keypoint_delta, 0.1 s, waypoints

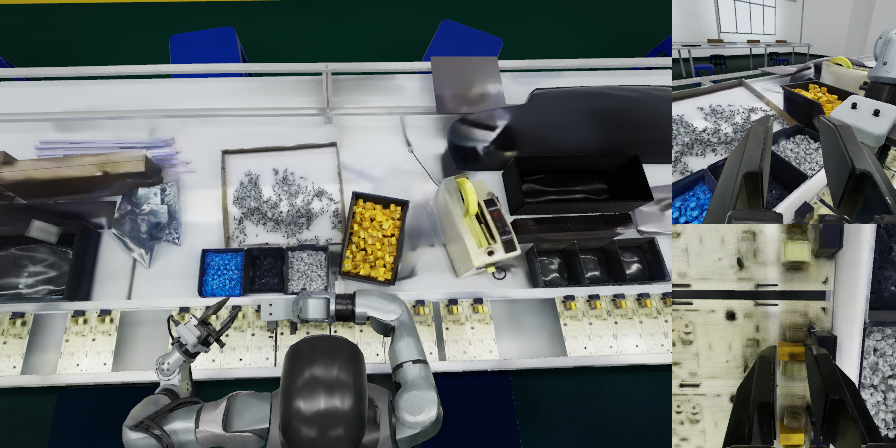R -99 995 123, -33 94 -1, -3 0 100, 16. L -219 871 126, 69 -12 71, 72 -1 -70, 28. Camera 1079, 1 94 34, 100 -1 0

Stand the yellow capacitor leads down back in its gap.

R500502503498500519499499487 L500499500504501497498502503
